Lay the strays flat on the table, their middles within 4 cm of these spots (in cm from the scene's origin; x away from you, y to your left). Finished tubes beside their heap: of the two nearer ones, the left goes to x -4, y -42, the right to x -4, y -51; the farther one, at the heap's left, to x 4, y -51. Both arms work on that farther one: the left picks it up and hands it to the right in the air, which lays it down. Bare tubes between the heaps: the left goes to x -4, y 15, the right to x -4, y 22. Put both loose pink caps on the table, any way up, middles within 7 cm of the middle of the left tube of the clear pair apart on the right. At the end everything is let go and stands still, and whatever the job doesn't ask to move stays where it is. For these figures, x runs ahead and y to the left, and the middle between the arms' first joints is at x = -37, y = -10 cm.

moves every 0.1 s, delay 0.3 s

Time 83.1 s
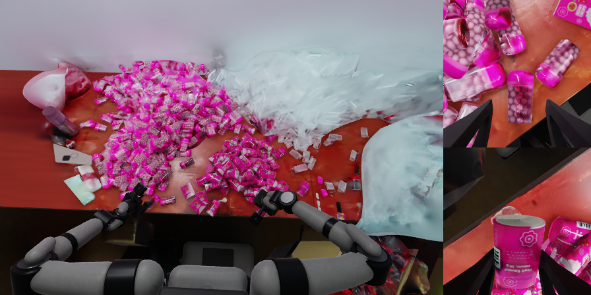C563 R545764307500600498421501562041e589659251 L413763316536582545579500439051e390651245

R533506505501502500490
R532506504
R532506504500501500490
R533507504500501500490
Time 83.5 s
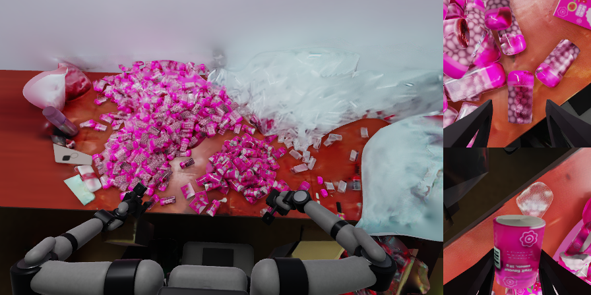C563 R560766308499600498423500564041e590658248 L413763316536582545579500439051e390651245

R532507505
R532508503500501500490
R533509504
R531508504
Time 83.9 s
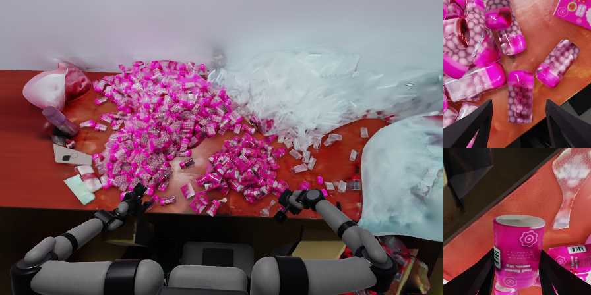C563 R574769309499600499425501566041e591659247 L413763316536582545579500439051e390651245

R527512503500500501490
R526516504
R525516503
R511514501
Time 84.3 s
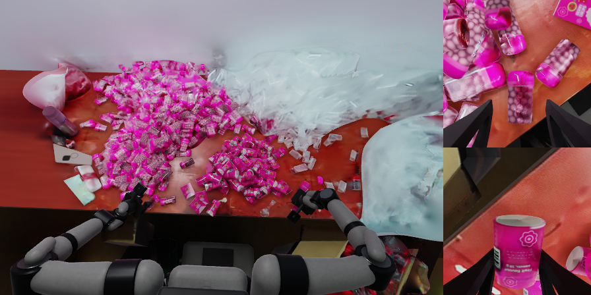C563 R588772309500600499426501568041e591661248 L413763316536582545579500439051e390651245

R499512501
R495507502501499501516
R496503503501499500516
R499500503501500500512
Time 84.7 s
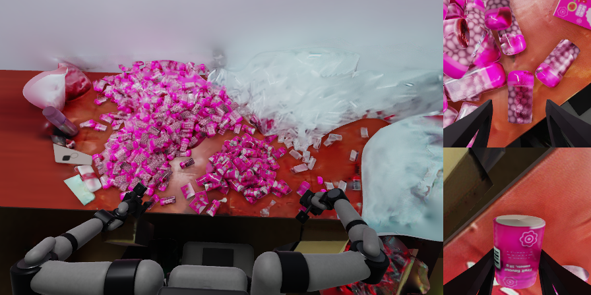C563 R598776309500600498427501568041e591665251 L413763316536582545579500439051e390651245

R500500503
R499500502
R499500502
R500487502
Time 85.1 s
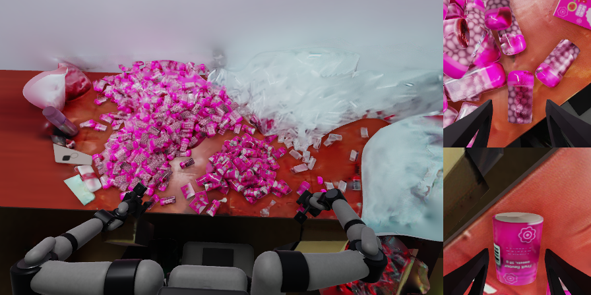C563 R596778309499600498426501568055e591667252 L413763316536582545579500439051e390651245

R500475502
R501465502
R503463500
R501465498
R501466496
R500479497
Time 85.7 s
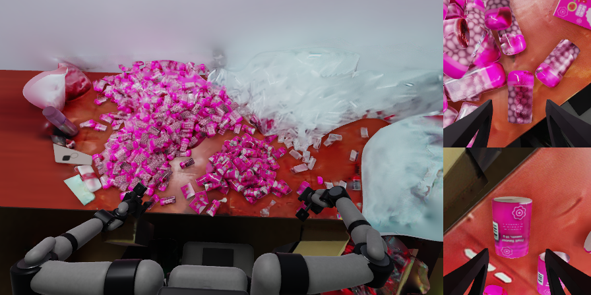C563 R596769311499600500427499568055e592661249 L413763316536582545579500439051e390651245

R501492498
R499501496
R498502496
R498502496
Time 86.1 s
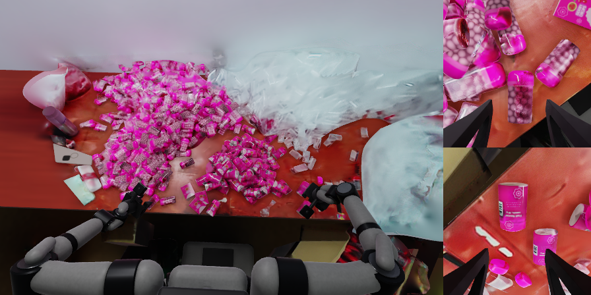C563 R597757312500600501427499568055e591655245 L413763316536582545579500439051e390651245

R498502496
R499501497
R499501498
hold
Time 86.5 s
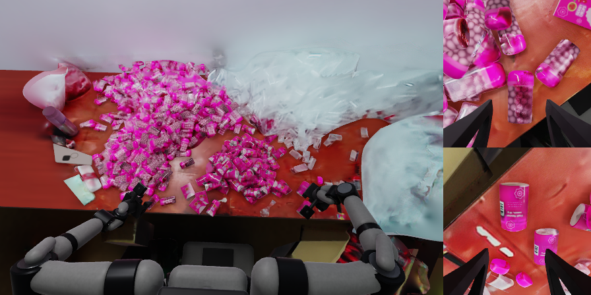C563 R597757312500600501427499568055e591655245 L413763316536582545579500439051e390651245

hold
hold
hold
R492501505e499501503
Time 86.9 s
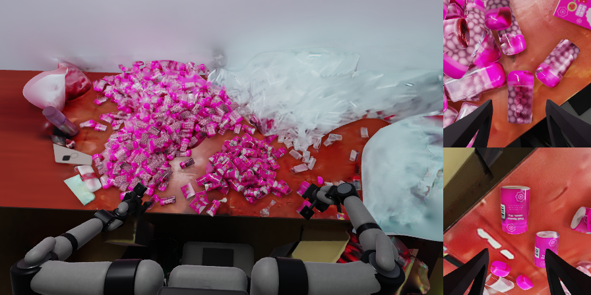C563 R596758311499600500427500568055e591655245 L413763316536582545579500439051e390651245

R468503517502498502500e497504510
R434505533504496506500e493509522
R401501546505494509500e488511533
R379496543503492509500e481511541
R365492529501490508500e474508545
R361488511498490506500e467504546
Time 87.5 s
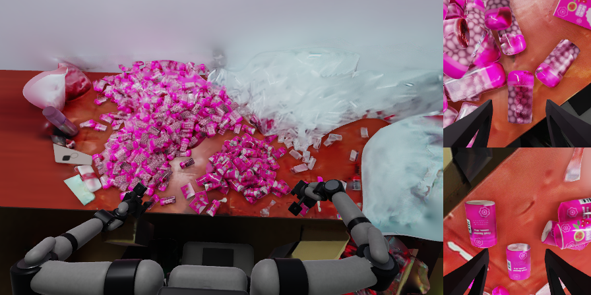C563 R585760315496600500426497567055e590657248 L413763316536582545579500439051e390651245

R368485491496490504500e462500544
R384485473494489500500e459496540
R406488461493489497500e458494533
R429491459494491495500e461493526
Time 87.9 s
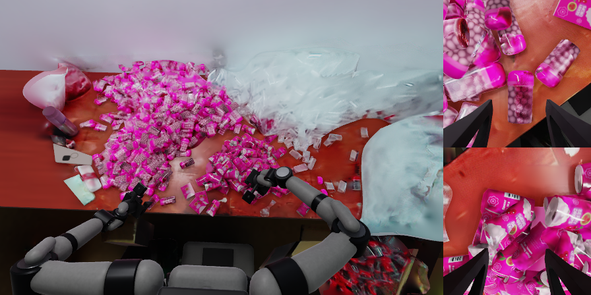C563 R527758327484599498420488558055e580660268 L413763316536582545579500439051e390651245

R452494465496493494500e469493518
R475496479498496496500e481495510
R491498493e492497503
R501499503
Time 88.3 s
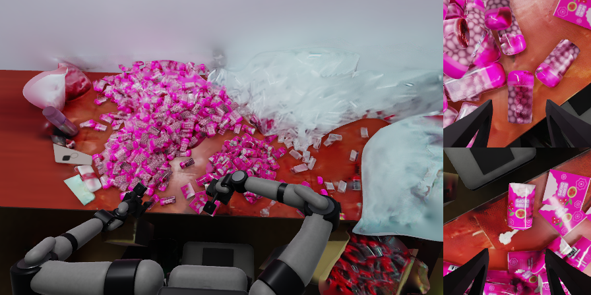C563 R493755314487598486413496549055e566659280 L413763316536582545579500439051e390651245

R502499504
R502499504
R502499504
R501499504
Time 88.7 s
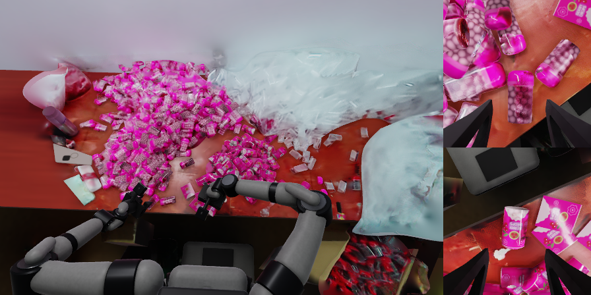C563 R486754308491598483410499545055e561658283 L413763316536582545579500439051e390651245

R501500503
R501500502
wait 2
R501515501500500500506
R502530501500500500506
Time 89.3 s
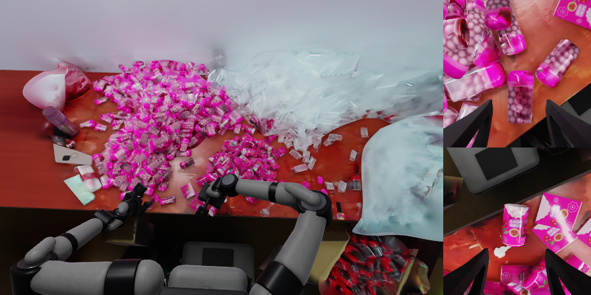C563 R486754309491598483411499545055e561658283 L413763316536582545579500439051e390651245

R501531498
R498531495
R497533499500500501500
R498530498
R498526495
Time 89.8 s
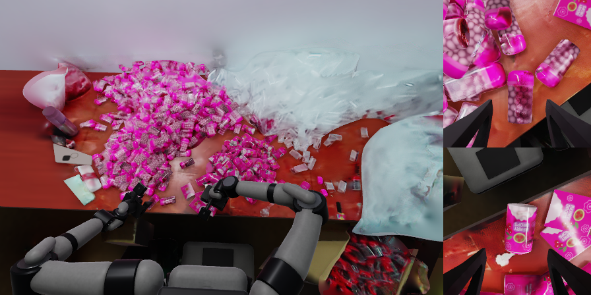C563 R489763309492598483411501546060e560663285 L413763316536582545579500439051e390651245

R496523498
R496519497
R496514495
R496506497500499501471
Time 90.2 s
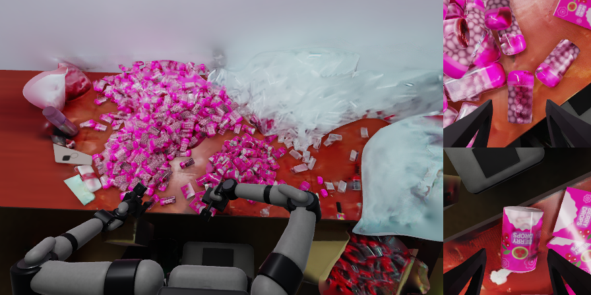C563 R489774310492598484412501547060e558670286 L413763316536582545579500439051e390651245

R497502499500499501471
R497501498500499501484
R497501498500500501491
R497501498500499501491
